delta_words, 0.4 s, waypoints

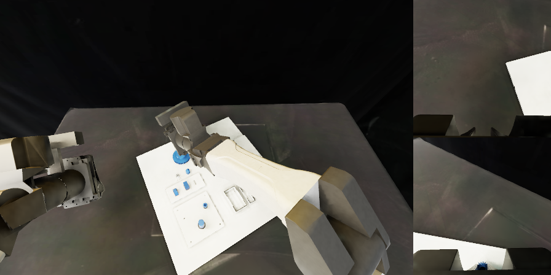R -99 516 322, -51 59 63, 78 -1 63, 12. L -284 441 137, -13 82 56, 98 0 22, 21. Camera 553, -1 83 56, 100 1 0

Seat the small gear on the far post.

R left 2 down 8 away 2 tipnear 3 tipright 2 close 12 L tipaway 0 open 1
